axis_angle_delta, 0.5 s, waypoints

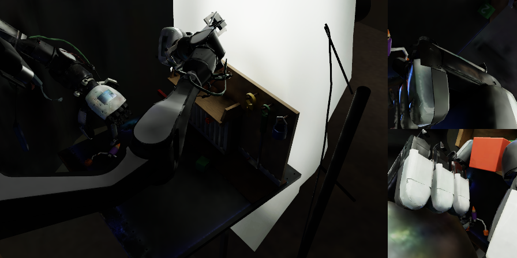R 599 62 251, 42 8 -91, 17 -99 -1, 28, tips 37 97 65, 38 43 71, 24 73 2, 39 70 -12, 51 69 -27. L 341 171 52, -39 -17 -91, 45 -89 -3, 51, tips 9 -114 89, 9 -38 90, 14 -77 23, 30 -77 13, 48 -76 3. Camera 55 -595 775, 47 58 -67, 77 -63 0

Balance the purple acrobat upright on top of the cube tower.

right position: 0.2 0.0 -0.6; rotation: -0.18 0.45 0.87 0.5; gripper: 0.0; thumb: 0.0 0.0 0.0; index: 0.0 0.0 0.0
left position: 1.4 -3.1 -1.1; rotation: 0.27 0.21 0.94 1.0; gripper: 4.1; thumb: 0.1 0.3 0.0; index: 0.0 -0.2 0.0
